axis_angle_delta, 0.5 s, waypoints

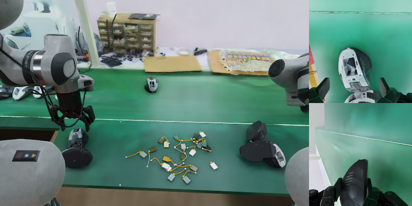R 529 -687 68, 9 -84 -53, -6 52 -85, 48. L 336 347 54, -26 2 -97, 1 -100 -2, 89. Camera -128 25 647, 73 3 -68, 4 -100 0

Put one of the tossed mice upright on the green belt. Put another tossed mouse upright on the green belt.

right position: 0.1 -0.1 -2.1; rotation: 0.96 -0.12 0.25 2.1; gripper: 1.4
left position: -1.2 0.1 -5.0; rotation: -0.43 0.84 0.33 0.9
